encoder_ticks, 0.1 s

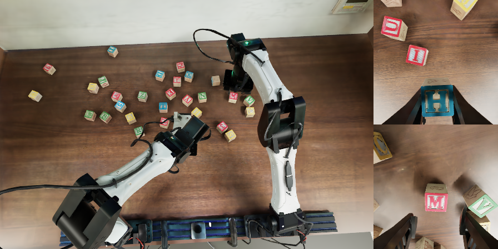R joints 10 141 129 -79 0 24, 471 -167 67, -2 -1 -100, -22 -97 1, 52. L joints -45 92 57 -36 -16 -37, 277 41 88, 40 -2 -91, -5 -100 0, 30. Camera 22 31 908, 36 -1 -93, -4 -100 -1
2161,3653,3514,1150,2050,2319,52,1540,3091,2698,1638,1868,1624,30

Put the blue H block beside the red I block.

2161,3653,3514,1150,2050,2319,52,1538,3085,2665,1651,1852,1590,14
